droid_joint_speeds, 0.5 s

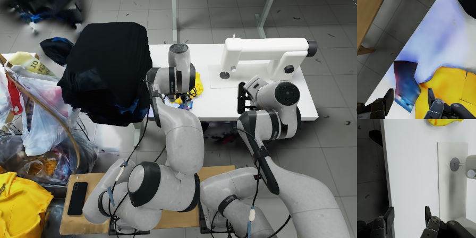R joints 14 -67 -31 -158 -33 123 -81, 359 -359 916, 50 -4 -87, 86 -7 50, 53. L joints 59 -47 -75 -120 -47 101 -123, 438 -48 819, 1 -1 -100, 83 56 0, 58. Camera -149 -38 1696, 48 1 -88, -2 -100 -2

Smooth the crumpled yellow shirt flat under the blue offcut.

[0.00, 0.00, 0.00, 0.00, 0.00, 0.00, 0.00, 0.41, -0.09, -0.03, 0.05, -0.08, 0.00, 0.00, 0.04, 0.35]
